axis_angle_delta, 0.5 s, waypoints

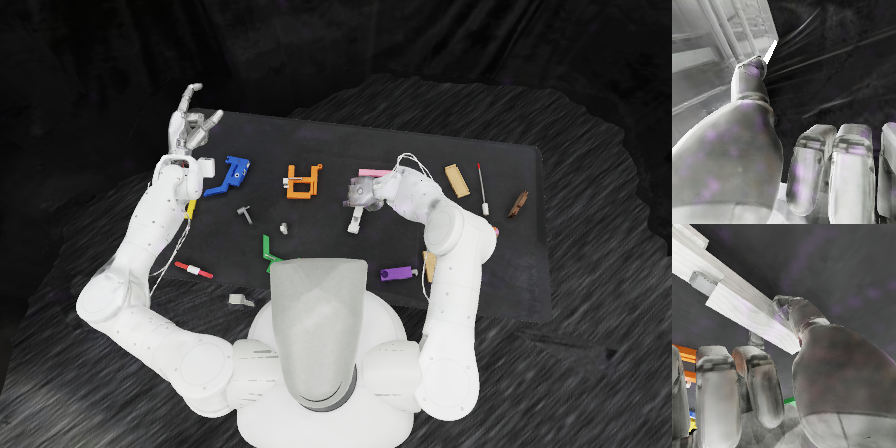R 493 -89 39, 16 -3 -99, -27 -96 -2, 22, tips -43 -80 197, -42 -111 198, -24 -78 98, -3 -82 92, 18 -87 80. L 630 296 384, 60 -79 15, 80 57 -19, 95, tips -58 42 199, -60 154 197, -25 75 101, -5 78 96, 15 80 86. Camera 42 -27 1288, 30 1 -96, 2 -100 -1

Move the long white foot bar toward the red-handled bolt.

right position: 0.0 -0.2 -0.8; rotation: 0.06 -0.05 1.00 1.2; gripper: 0.0; thumb: 0.0 0.0 0.0
left position: -0.1 0.1 0.0; gripper: 9.5
